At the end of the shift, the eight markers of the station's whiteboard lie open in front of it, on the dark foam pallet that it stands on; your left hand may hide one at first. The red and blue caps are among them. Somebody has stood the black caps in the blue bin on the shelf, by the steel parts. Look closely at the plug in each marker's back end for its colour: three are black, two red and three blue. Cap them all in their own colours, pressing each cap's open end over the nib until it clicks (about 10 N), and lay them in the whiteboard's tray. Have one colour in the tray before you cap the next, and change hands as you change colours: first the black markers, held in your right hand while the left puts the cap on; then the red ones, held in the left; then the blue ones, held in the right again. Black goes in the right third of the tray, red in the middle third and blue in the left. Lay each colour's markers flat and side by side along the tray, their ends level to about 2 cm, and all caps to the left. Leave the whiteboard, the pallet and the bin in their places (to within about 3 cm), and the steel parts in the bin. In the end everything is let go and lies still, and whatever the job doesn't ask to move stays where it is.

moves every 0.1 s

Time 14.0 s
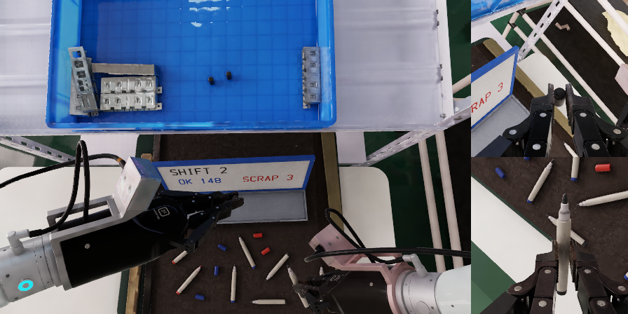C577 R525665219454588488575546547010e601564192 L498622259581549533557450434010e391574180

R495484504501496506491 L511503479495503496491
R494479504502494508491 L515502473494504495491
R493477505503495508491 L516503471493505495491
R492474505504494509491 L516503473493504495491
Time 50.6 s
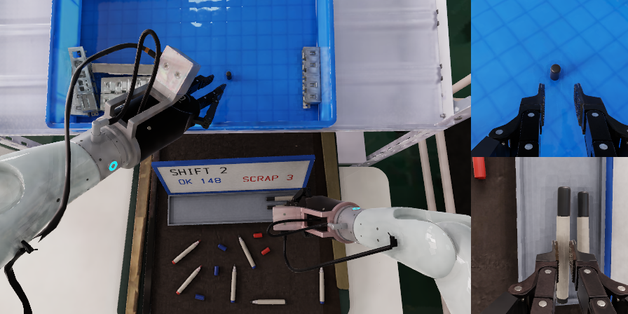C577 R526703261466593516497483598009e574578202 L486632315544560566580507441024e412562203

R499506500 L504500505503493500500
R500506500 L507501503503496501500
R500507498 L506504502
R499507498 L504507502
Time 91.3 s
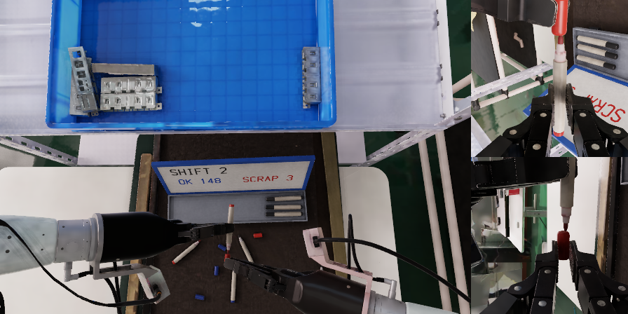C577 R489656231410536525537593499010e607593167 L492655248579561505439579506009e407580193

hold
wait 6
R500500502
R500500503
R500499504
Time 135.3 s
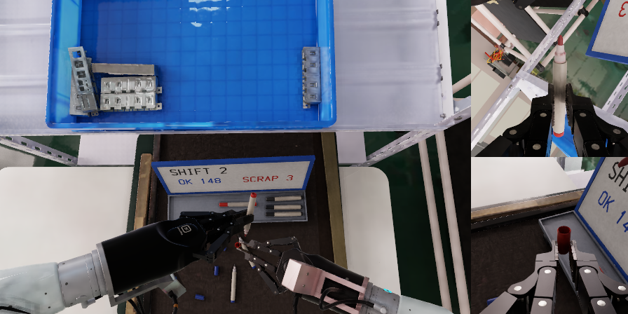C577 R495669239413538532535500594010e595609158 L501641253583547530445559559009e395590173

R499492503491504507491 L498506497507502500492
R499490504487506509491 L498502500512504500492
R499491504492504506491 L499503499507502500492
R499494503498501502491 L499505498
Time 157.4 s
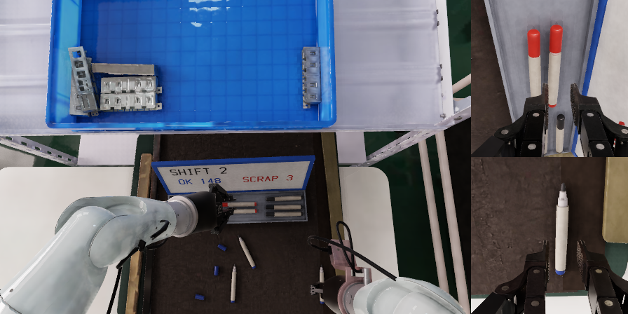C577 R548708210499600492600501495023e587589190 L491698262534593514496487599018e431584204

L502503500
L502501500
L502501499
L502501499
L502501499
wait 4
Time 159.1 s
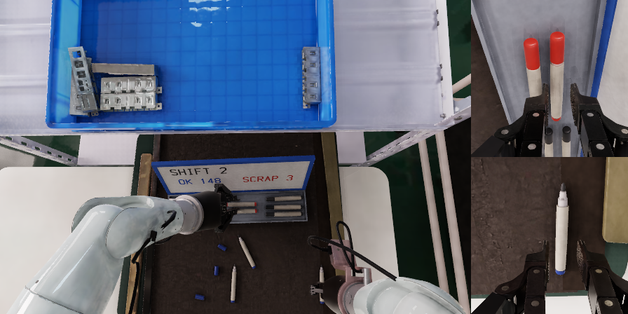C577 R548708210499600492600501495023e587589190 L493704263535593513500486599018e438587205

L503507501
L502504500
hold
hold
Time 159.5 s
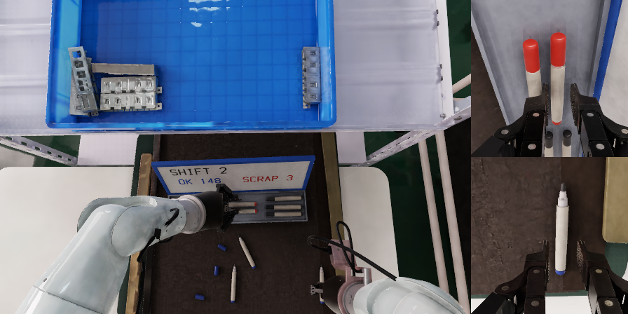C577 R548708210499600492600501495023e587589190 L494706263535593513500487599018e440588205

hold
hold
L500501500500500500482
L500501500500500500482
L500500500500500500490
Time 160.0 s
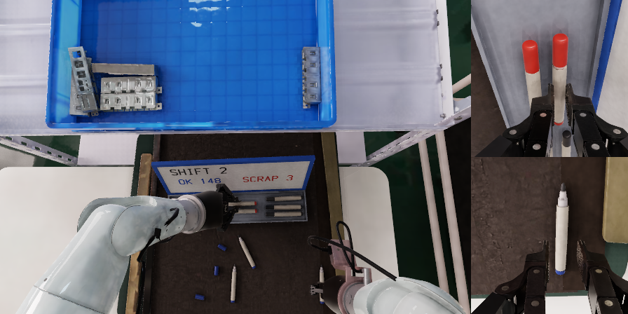C577 R548708210499600492600501495023e587589190 L494706263535593513500486599009e440588205

L500500499500500500491
R495496504500500502500e501493504 L499494499500500500491
R490491509501501504500e504490504 L496487499500500501491
R481480521504503508500 L493478500499496500491
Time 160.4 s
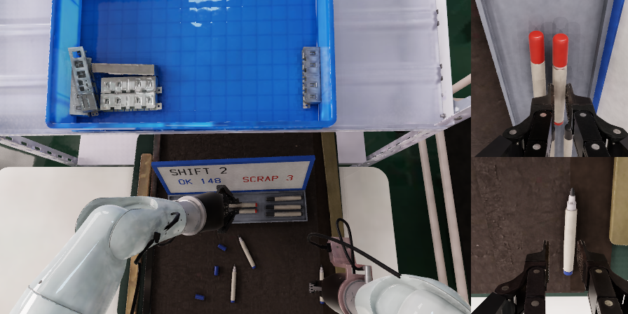C577 R546705213495600493600505494023e588586191 L494703262535593512498488599009e437587205

R473473527505505512500 L493472501498491498491
R472472528505505512500 L494478502498490497491
R476476524504504511500 L495485502498491497491
R477478521504503510500 L497489501497490498491
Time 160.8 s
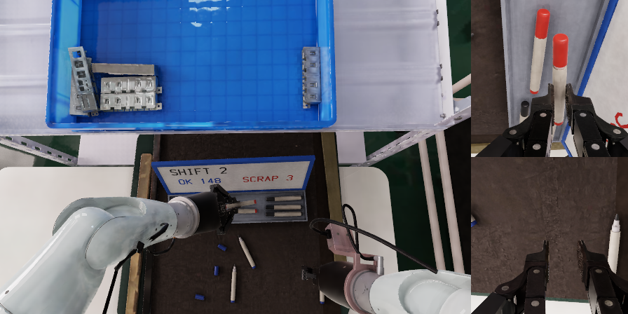C577 R535695223479598500597521489023e593583190 L493695262537592513483493598009e430584204

R486486514503502506500 L498492501499494499491
R485486514503502507500 L501493501499495499491
R481482518503503509500 L502493500498491498491
R478478522504504510500 L504491500497490497491
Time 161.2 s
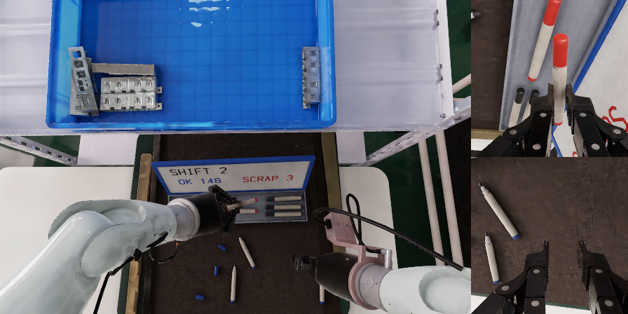C577 R528689230468595506594532487023e596582189 L495693262538591515471497596009e428583204

R486486513502502506500 L502493501499495498491
R486486514502502506500 L503494501499494498491
R482481518503503509500 L506493501498491497491
R478476523504504511500 L507492500497491497491e496494501
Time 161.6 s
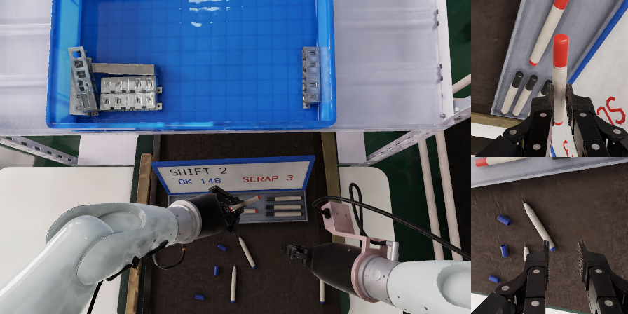C577 R521681237459590511589543486023e597582188 L497690261539591516461501592009e426583203

R488486513502503506500 L503495500498495499491e497494502
R488490510503503508500 L505491502498492498491
R484488513505504514500 L508488501496487496491
R486492511505505516500 L510487500496486495491
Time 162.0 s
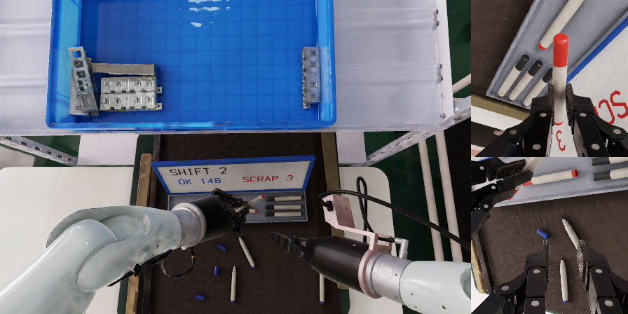C577 R515676243446582519581557486023e601584182 L500687261541590517447508584009e425581204

R490497507504506516500 L508487501496486495491
R493500504503506516500 L509486501495486495491
R495501504503506516500 L509487501495486495491
R495501504503506516500 L508487501495486495491
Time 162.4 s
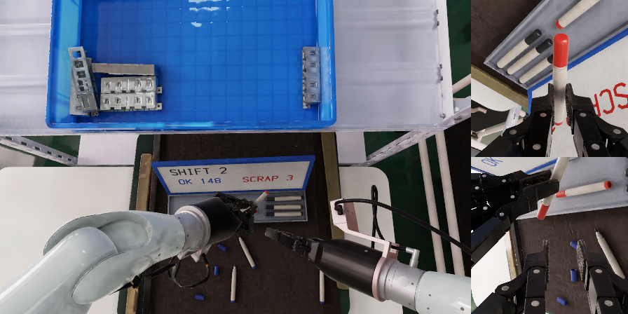C577 R512675245431567528566574486023e604593171 L504683260544588518431519570009e424581203

R495501502502505516500 L507489500495487495491
R496501501501504511500 L503492501498492497491
R495500500500503510500 L502494501498493497491
R494500501502503511500 L503494501496491496491
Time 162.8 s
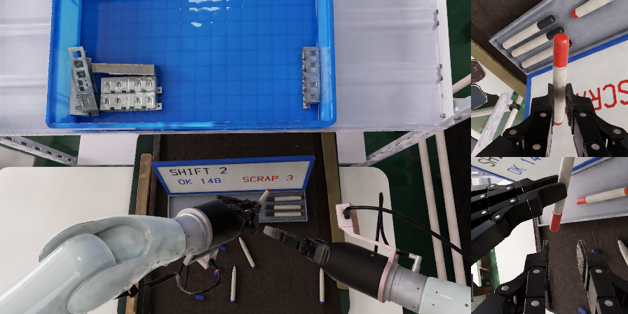C577 R511675246422554534552584487023e601600165 L506680260546587520423527558009e423581203

R496502500501503511500 L503495500496491497491
R494502499500502510500 L504495499496489496491
R493500502501502511500 L504494499495487495492
R493501500500502507500 L502496500495489496491
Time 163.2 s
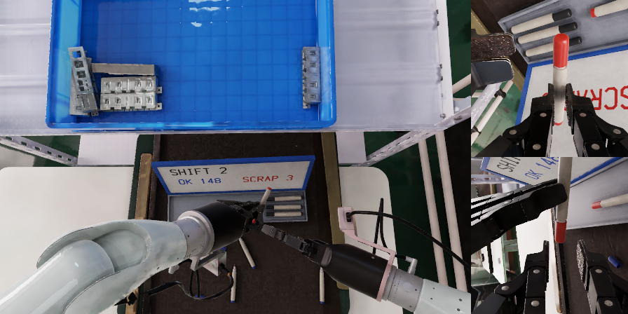C577 R509676247417543537542590489023e595605165 L508678260547585521417535544009e422581202

R494501500499501503500 L501497501496492497491
R497498502 L500499501498496498491
hold
L498501500
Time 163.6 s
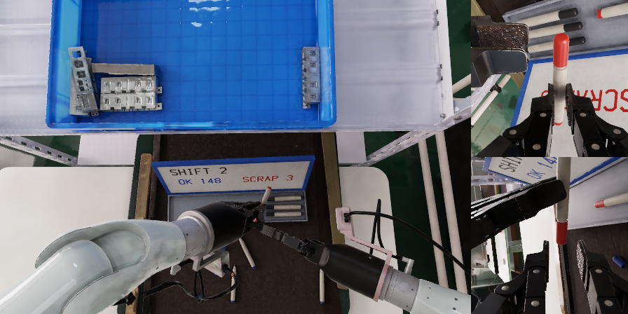C577 R508676246417541537539591487023e593606166 L508677260548585522416539537009e421582202

hold
hold
hold
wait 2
R495503501
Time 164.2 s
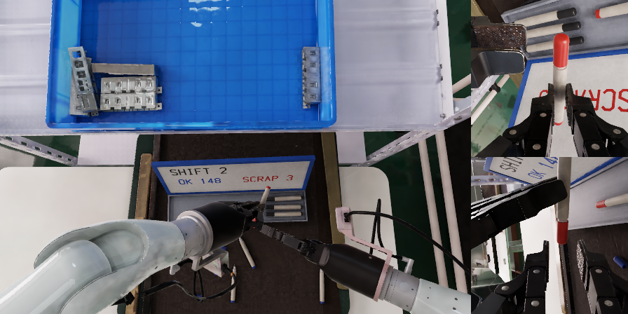C577 R508676247417541537539591487023e593606166 L508677260548585522415539537009e421582202

R491506503
R491506503
R493505502
R494505502
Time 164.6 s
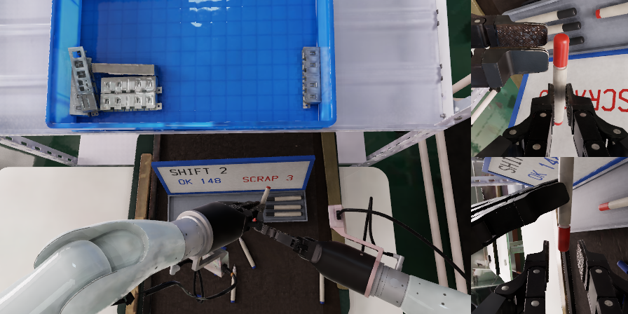C577 R505678248417541537539591487023e590607167 L508677260548585522415539537009e421582202

R494505502
R495504502
R495504501
R495504502
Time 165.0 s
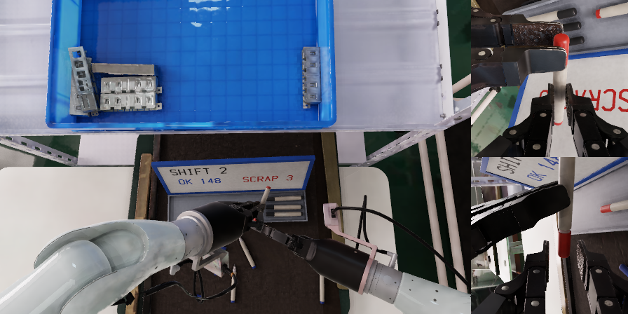C577 R503679249417541537539591487023e588608169 L508677260548585522416539537009e421582202

R497503501
hold
R501502499
hold
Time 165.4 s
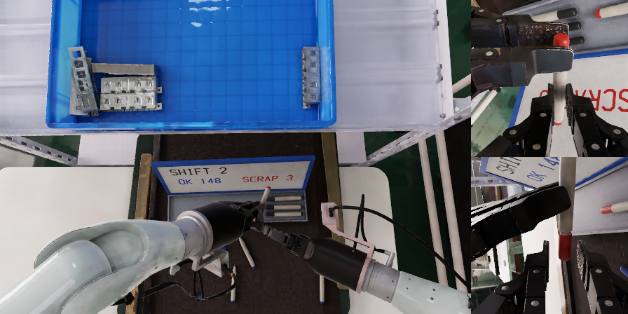C577 R502679249417541537539591487023e588608169 L508677260548585522416539537009e421582202

R500501499500500500476
R500501499500500500476
R501501499499500500485
R501501500499500500491
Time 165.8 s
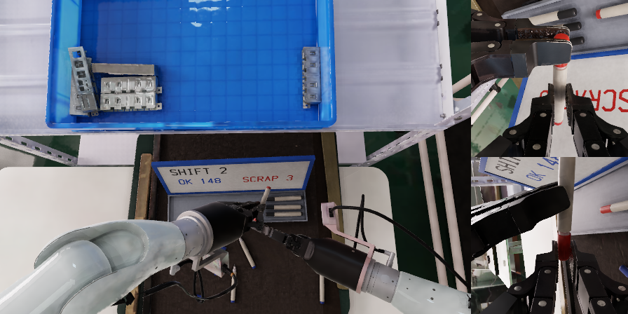C577 R502679249417541537539591487010e588608169 L508677260548585522416539537009e421582202

R500501500500500500491
R500501500500500500491
R501501501 L499499499
R501501502 L499499498
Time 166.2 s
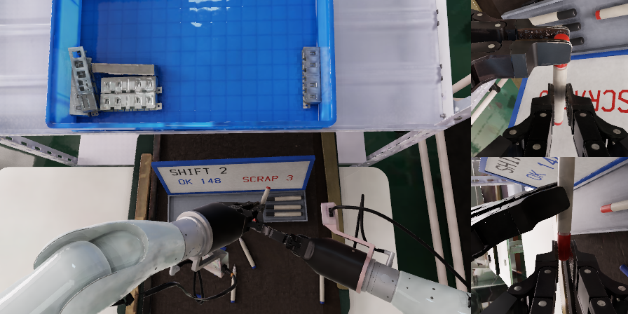C577 R502679249416541537539591487010e587608170 L508677260548585522415539537009e421582202

R503501505 L498500496
R504501508 L498500493
R506501510 L498501491
R506502509 L499502491
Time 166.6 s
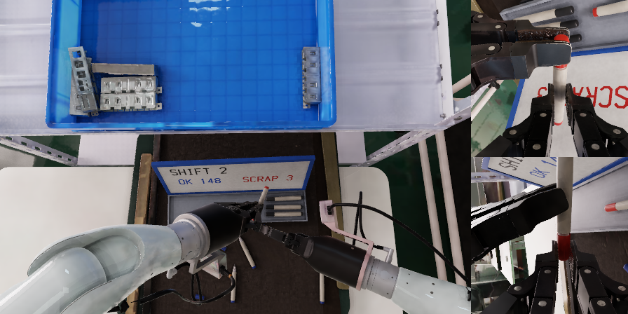C577 R501679249415540535538592488010e586607173 L507676260548584523415538537009e419582201

R507503509 L500503491
R507503508500503498491 L501503492
R508503508500503498491 L501503492
R508503508 L501503492
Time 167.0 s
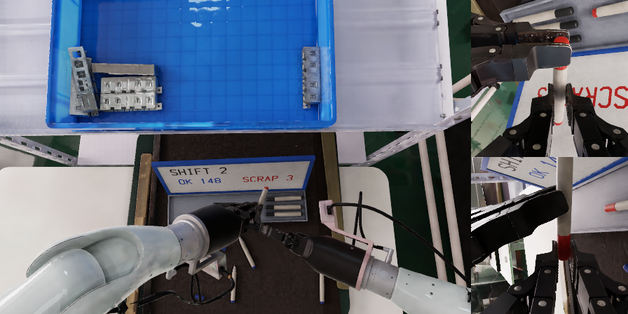C577 R501679249416540535539591487010e586607172 L506676260548584523415538537009e419582200

R508503508 L501503492
R508503508 L501503492
R508503508 L501503492
R507503508 L501503492
R507503508 L501503492
R508503508e499498504 L501503492
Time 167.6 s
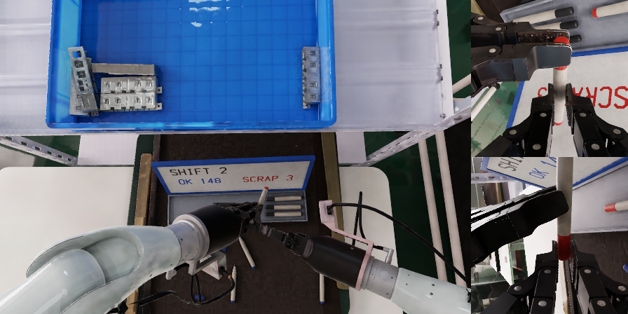C577 R501679249416541535539591487010e586607172 L506676260548584523415538537009e419582200

R508503508e499498505 L501503492
R508503509e498498505 L501503493
R507503509 L501503493
R508503509 L501503493
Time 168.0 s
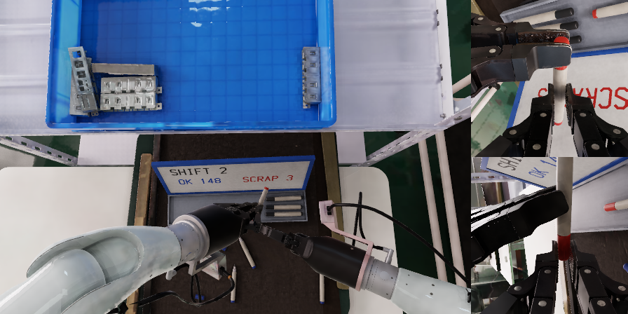C577 R501679249416541535539591487010e586607172 L506676260548584523415538537009e419582200

R508503509 L501503494
R508503509 L501503494
R506503504501502499515 L503502499
R504503499501502499515 L505502504
R507500494500502499512 L506501511500501501492
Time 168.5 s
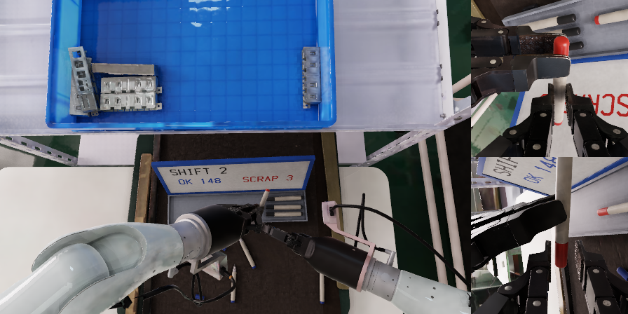C577 R502680249417541537539591487021e588607169 L507678259548585521416538537009e421582201

R507494486 L507498520
R518499481500499497500 L500506514503505502492
R524504477499498493500 L492514507505509504492
R523506479498498493500 L487517502504508504492
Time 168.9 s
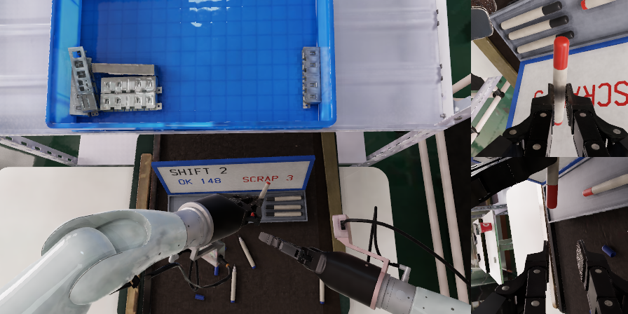C577 R508680242418545536543589486023e596606161 L507680264547586522418534545009e424582203

R523509481499498492500 L487517499503508504492
R525515481498498491500 L486517500504509504492
R527518480498498491500 L486517499504509505492
R527516481498498491500 L487515499504509505492
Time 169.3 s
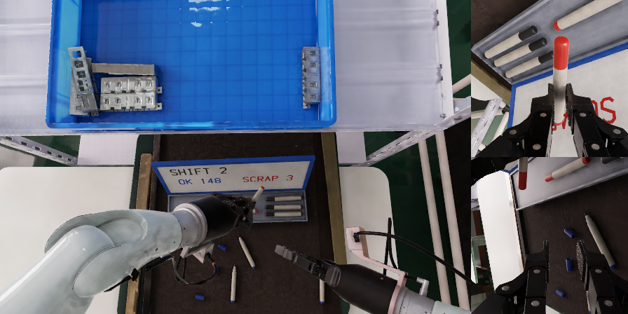C577 R519685234424557532555582484023e604602156 L502687263545587520424525560009e424584202

R527516479498498491500 L488513500505510505492
R527515480498497491500 L490512501505510504492
R527516479497497491500 L490511500504510504492
R527515480498497490500 L489509500504510505492
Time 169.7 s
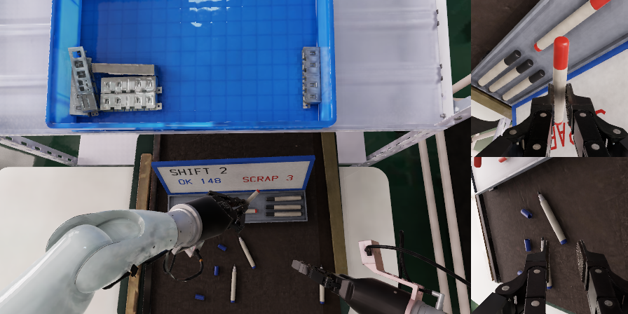C577 R529692225431567527565574483023e610597153 L498691262542589519433516573009e424585201

R526512482499498491500 L492508500504510505492
R526512481498497490500 L493509501505513505492
R526513479496497488500 L493510502506515506492
R523510485496496487500 L494511502505515506492
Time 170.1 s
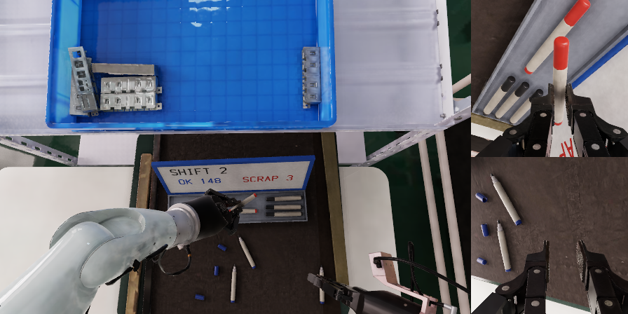C577 R540697217441578521576562482023e614591152 L495695262539590517449506586009e426585202

R520508488497494487500 L497511502505516506492
R516507491496493489500 L499510503505515506492
R513508491495494489500 L501508503506516506492
R508507494494494489500 L501506503506517506492
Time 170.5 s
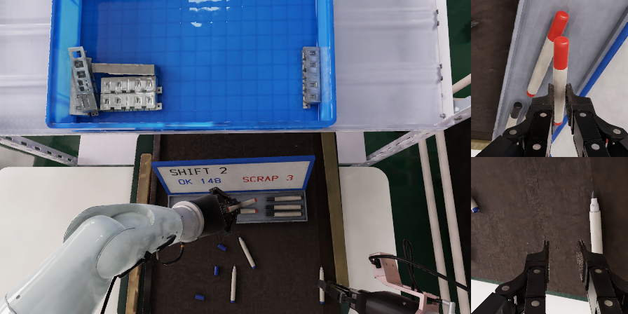C577 R546700213452587513585549483023e615588158 L494699261536592515468497595009e430585203

R504506495494493489500 L500505504505516506492
R502505499494494488500 L500504504504515506492
R502506498494494487500 L501504503504515505492
R501505499495494486500 L502504503503511504492
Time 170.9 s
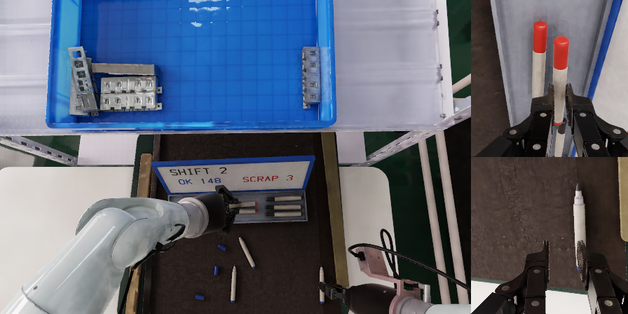C577 R547703211467594501593533486023e608588170 L494701262532594514492488599009e435585205

R502505499495495486500 L501505503502506503492
R501505500497494486500 L501505503502503501492
R501505500498495486500 L500506504
R501505499498495486500 L498507503
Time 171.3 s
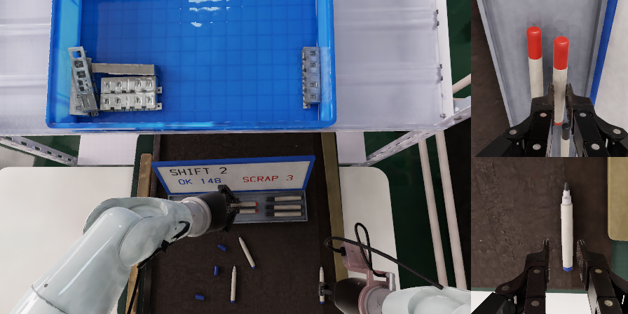C577 R548706211488599494599511490023e595589184 L494703263531594514498486599009e438586205

R500504500498495487500 L499507502
R501503500498496491500 L502505502
R501502500499498496500e487493512 L501504502
R503501500e497492507 L501502502
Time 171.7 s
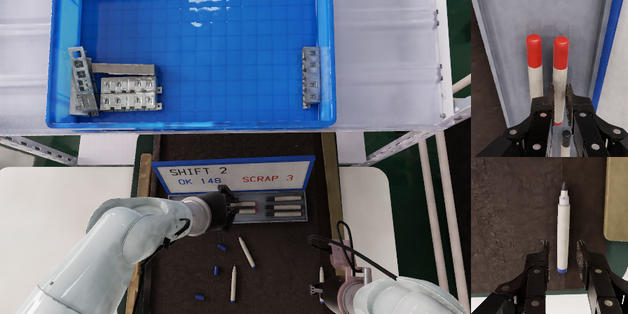C577 R548707210499600492600501495023e586589190 L494705263531594514497486599009e439586205

hold
hold
hold
L501500502
hold
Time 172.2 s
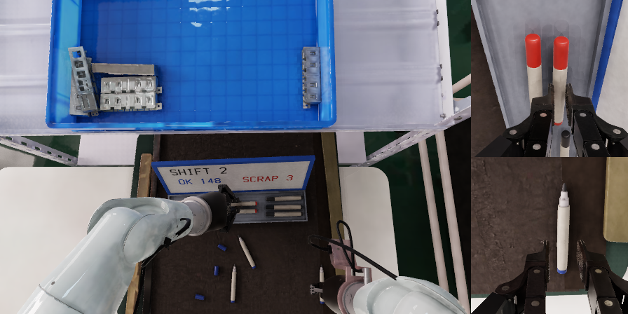C577 R548707211499600492600501494023e586589191 L494705263531594514497486599009e440587205

hold
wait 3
L499500500500500500514
L499499500500500500510
L499499500500500500507
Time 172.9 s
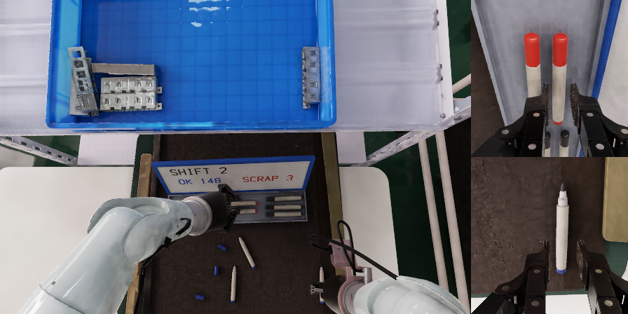C577 R548707211499600492600501494023e586588191 L494705263531594514497486599018e440586205

hold
L499492499
L500484497
L497476493498495500500
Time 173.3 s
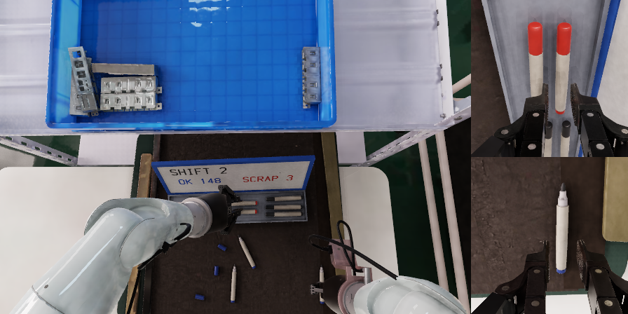C577 R548707211499600492600501494023e586588191 L495701262531594514495487599018e436585205

L494472489496488500500
L489486482495485500500
L486501477495484500500
L484510472494483500500
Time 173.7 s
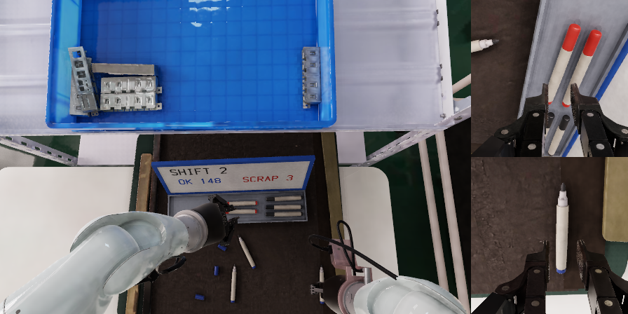C577 R548707211499600492600501494023e586588191 L491697255528595514471495596018e428583204

L486509471494483500500
L488506474494482500500
L490504477494482499500
L492504481494483499500
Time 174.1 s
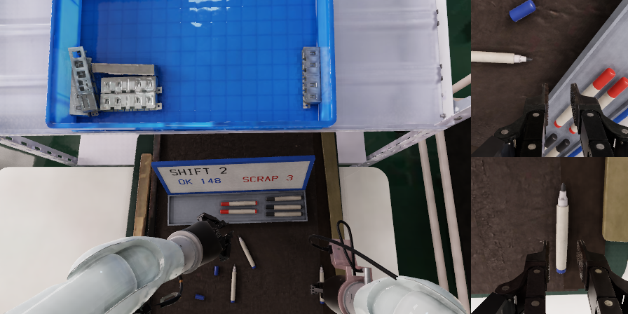C577 R548707211499600492600501494023e586588191 L487699246525596513446503584018e422584201

L492504484494482500500
L494503486494482500500
L496502487494482500500
L495502488494482500500
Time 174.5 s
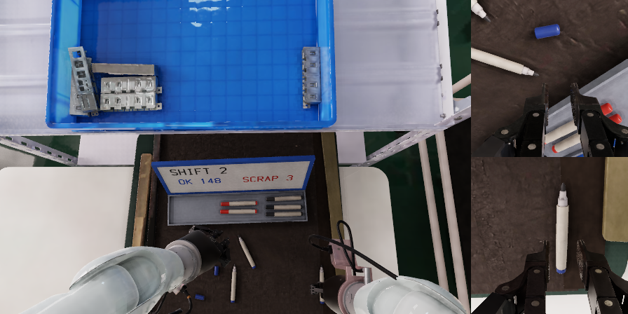C577 R548707211499600492600501494023e586588191 L484700242522597512427509568018e421585200

L496501489495482500500
L497500489495482500500
L498501489494483500500
L498501491495482500500
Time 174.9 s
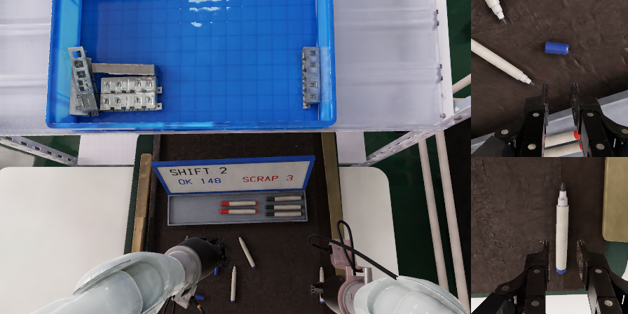C577 R548707211499600492600501494023e586588191 L482701238519598510410513541018e422587199

L499502492495482500500
L500502492495482500500
L500502494496481500500
L500502496497481501500
